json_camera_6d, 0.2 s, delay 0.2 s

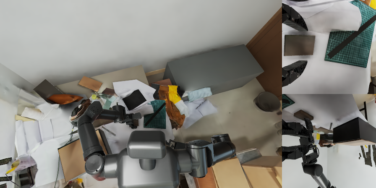R 49 353 1143, -92 -26 31, -16 -46 -87, 22. L -55 268 1353, 35 33 88, 16 90 -40, 86. Camera 1394, -1 -41 -91
{"right": {"position": [0.049, 0.353, 1.143], "rotation": [-0.365, 0.851, -0.378, -0.162, -0.458, -0.874], "gripper": 0.022}, "left": {"position": [-0.055, 0.268, 1.353], "rotation": [0.923, -0.281, -0.264, 0.160, 0.902, -0.401], "gripper": 0.086}}

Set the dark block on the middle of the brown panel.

{"right": {"position": [0.049, 0.353, 1.143], "rotation": [-0.366, 0.850, -0.378, -0.162, -0.459, -0.874], "gripper": 0.022}, "left": {"position": [-0.055, 0.270, 1.361], "rotation": [0.923, -0.281, -0.263, 0.160, 0.902, -0.402], "gripper": 0.086}}
